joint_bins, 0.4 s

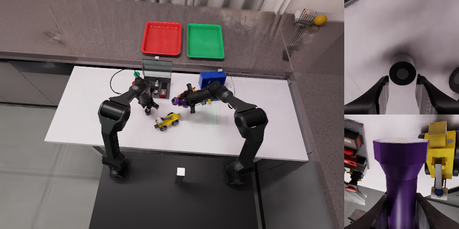R joints 20 110 -71 60 52 59, 339 0 137, 4 75 -66, -96 -16 -23, 30. L joints -18 108 -70 -2 55 12, 333 186 69, 1 0 -100, -47 -88 0, 30. Camera -179 37 995, 46 0 -89, 5 -100 2

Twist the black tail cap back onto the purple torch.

128 128 128 128 128 128 0 129 128 128 127 128 130 142
